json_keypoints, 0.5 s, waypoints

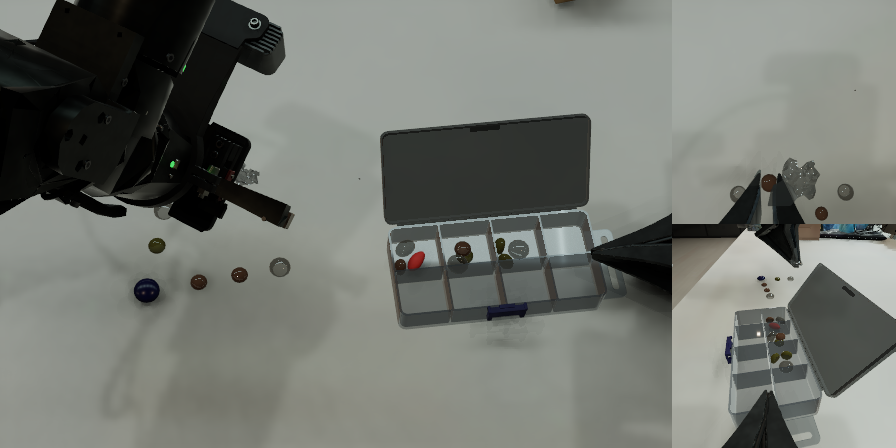R 354 -184 29, 9 97 -22, 100 -9 0, 0. L 405 75 49, 41 -25 -88, -51 -86 1, 10. Camera 5 0 695, 49 -1 -87, -1 -100 0
{"right": {"points": [343.3, -300.5, 56.4, 343.9, -183.1, 29.5, 363.8, -185.0, 29.5]}, "left": {"points": [356.2, 105.0, 154.4, 397.6, 62.5, 49.1, 412.7, 87.9, 48.9]}}

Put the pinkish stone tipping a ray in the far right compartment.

{"right": {"points": [341.5, -301.2, 51.1, 340.4, -185.6, 17.4, 360.3, -187.3, 17.0]}, "left": {"points": [303.5, -54.3, 149.7, 356.9, -119.2, 63.1, 373.7, -100.5, 63.1]}}
